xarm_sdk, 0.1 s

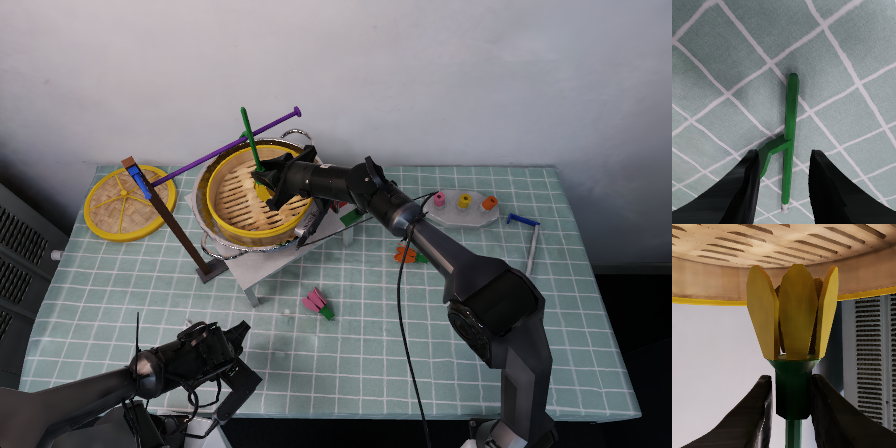R 432 126 256, 40 85 -33, -90 43 1, 19. L 140 207 64, 16 19 -97, -77 64 0, 26. Camera -17 -15 849, 50 1 -87, 1 -100 0
right.set_servo_cartesian([432.1, 125.8, 255.6, 177.7, 70.8, -117.6])
right.set_gripper_position(158)
left.set_servo_cartesian([139.6, 207.2, 63.8, -179.8, 14.2, -129.7])
left.set_gripper_position(220)

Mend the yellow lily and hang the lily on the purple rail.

right.set_servo_cartesian([432.2, 125.8, 255.6, 177.8, 70.8, -117.6])
right.set_gripper_position(0)
left.set_servo_cartesian([139.8, 207.4, 64.0, -179.7, 14.2, -129.7])
left.set_gripper_position(230)
